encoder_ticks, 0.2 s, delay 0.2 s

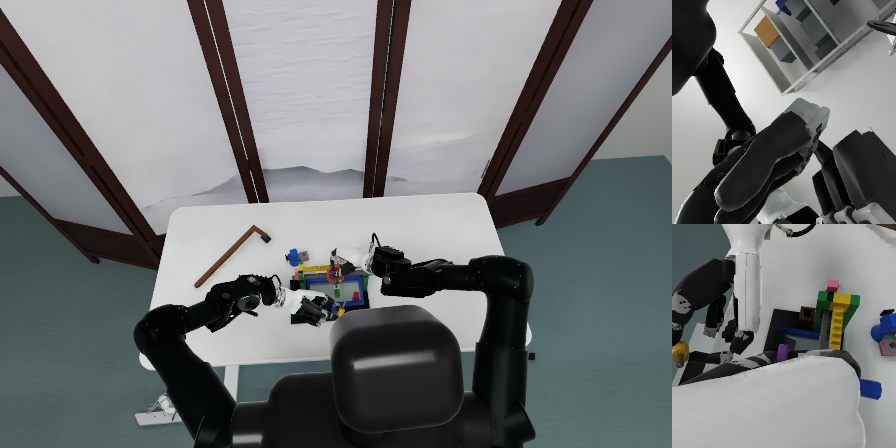R joints 105 -17 -22 92 -25 -12 -23, 420 37 184, -23 61 -76, 97 24 -9, 8, tips -18 145 183, -14 174 188, -25 143 149, -46 148 144, -68 151 138. L joints -75 36 12 -84 1 -29 9, 303 21 159, -41 -89 20, 58 -43 -70, 13, tips 45 122 188, 46 178 194, 49 130 149, 69 134 140, 89 138 129. Camera -104 41 1182, 57 -2 -82, -4 -100 -1
3248,1852,1793,3092,1766,1910,1791,8,-18,145,183,-14,174,188,-25,143,149,-46,148,144,-68,151,138,1194,2463,2190,1093,2055,1721,2148,13,45,122,188,46,178,194,49,130,149,69,134,140,89,138,129

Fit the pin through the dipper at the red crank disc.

3248,1852,1793,3092,1766,1910,1791,0,-18,145,183,-14,174,188,-25,143,149,-46,148,144,-68,151,138,1214,2465,2207,1119,1754,1741,2292,0,45,122,189,45,178,194,49,130,148,69,134,140,89,138,129
